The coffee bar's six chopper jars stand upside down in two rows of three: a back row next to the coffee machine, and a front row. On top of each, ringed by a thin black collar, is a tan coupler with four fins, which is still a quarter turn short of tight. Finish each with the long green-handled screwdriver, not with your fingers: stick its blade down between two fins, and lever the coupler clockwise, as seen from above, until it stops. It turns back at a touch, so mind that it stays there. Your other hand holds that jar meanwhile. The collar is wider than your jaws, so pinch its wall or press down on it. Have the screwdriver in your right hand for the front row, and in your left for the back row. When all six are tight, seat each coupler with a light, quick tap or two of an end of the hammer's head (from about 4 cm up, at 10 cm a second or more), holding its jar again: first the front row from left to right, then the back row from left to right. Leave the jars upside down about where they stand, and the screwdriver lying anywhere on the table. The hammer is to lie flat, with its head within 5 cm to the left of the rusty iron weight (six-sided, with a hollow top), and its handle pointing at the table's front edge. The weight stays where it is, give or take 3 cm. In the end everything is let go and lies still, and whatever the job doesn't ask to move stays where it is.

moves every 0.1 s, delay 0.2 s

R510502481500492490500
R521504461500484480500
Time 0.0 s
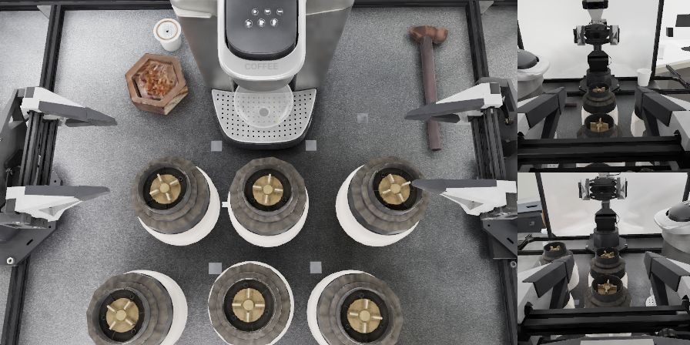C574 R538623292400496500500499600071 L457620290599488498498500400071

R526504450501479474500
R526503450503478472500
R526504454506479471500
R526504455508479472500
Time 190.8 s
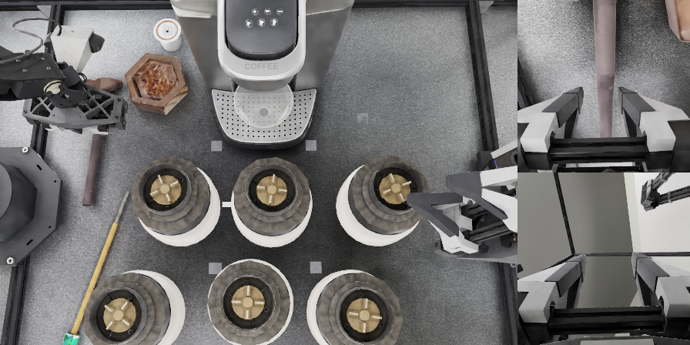C574 R537612277412460525456589487045 L421692327493600503600508495036

L499446505
L499445505
L500463504
L501481503
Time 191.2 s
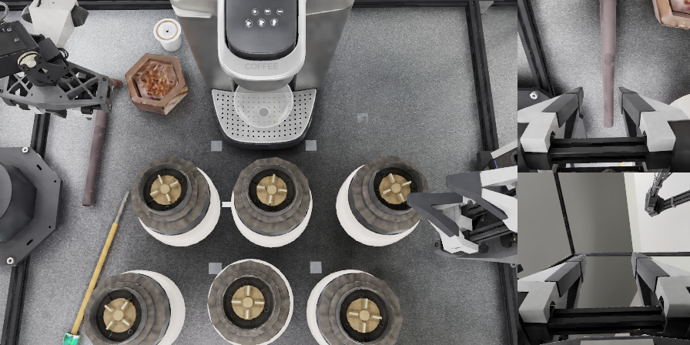C574 R537612277412460525456589487045 L420677327492600503600508494036

L502493502
L502496503
L502496503
L502496503
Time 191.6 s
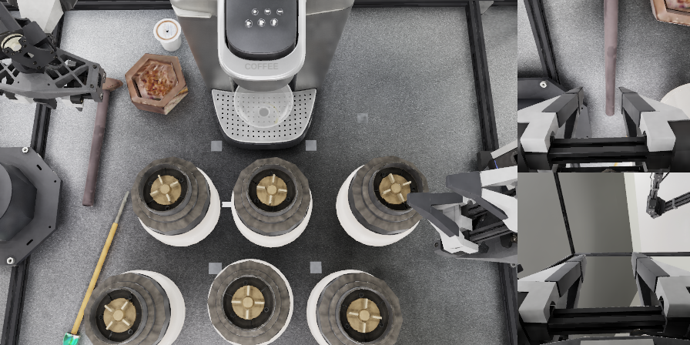C574 R537612277412460525456589487045 L420671328492600502600508495036

L502497502
L501498502
hold
hold
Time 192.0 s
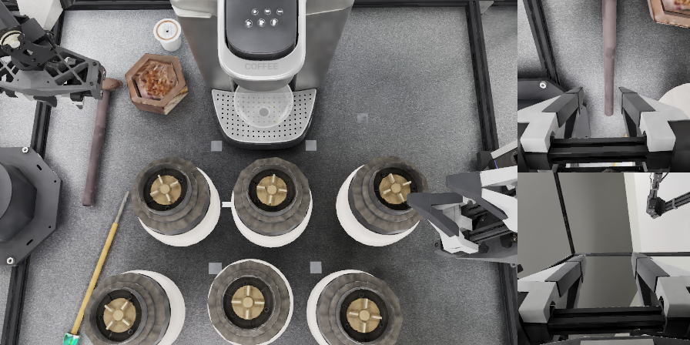C574 R537612277412460525456589487045 L420670328493600503600507495036

hold
hold
hold
hold
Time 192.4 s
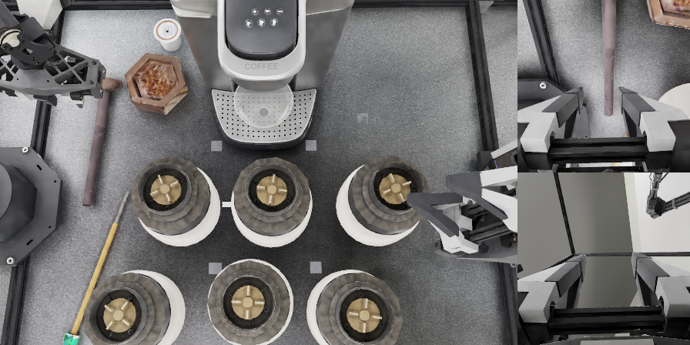C574 R537612277412460525456589487045 L420670329493600503600507495036

hold
hold
hold
hold
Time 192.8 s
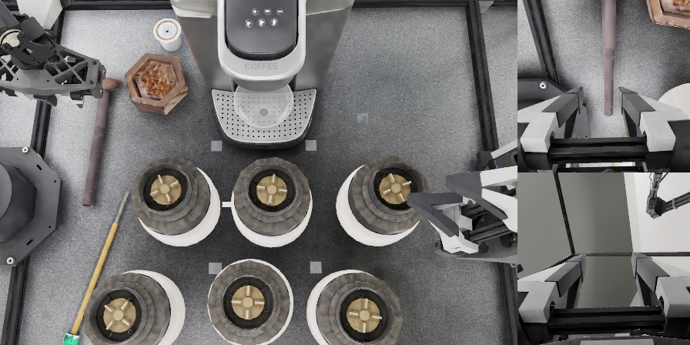C574 R537612277412460525456589487045 L420670329493600503600507495036

hold
hold
hold
hold
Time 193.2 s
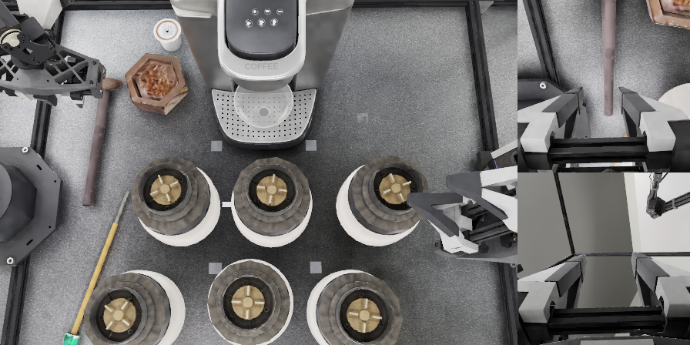C574 R537612277412460525456589487045 L420670329493600503600507495036

done
